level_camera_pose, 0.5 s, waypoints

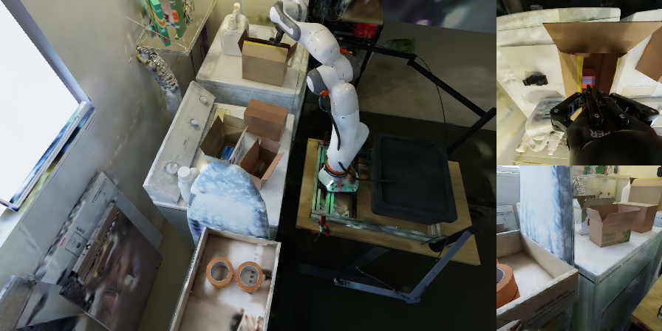R 155 957 1389, -18 98 11, -31 5 -95, 11. Camera 1257, -1 85 52, 100 1 0
R539739597482598511469505405011

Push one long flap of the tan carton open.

R536737592479597513470506405075
